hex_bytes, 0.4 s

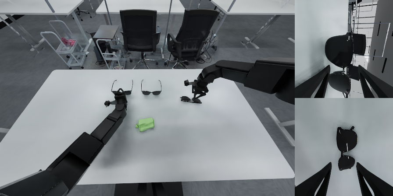R 336 518 327, -5 98 -20, 16 20 97, 55. L -186 546 360, -19 23 95, -2 -97 23, 61. Base. Camera 590, 1 87 50, 100 -1 0

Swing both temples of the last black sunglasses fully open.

7B382881A7FE7F18256E07FD8208177ED7F2817632800800800
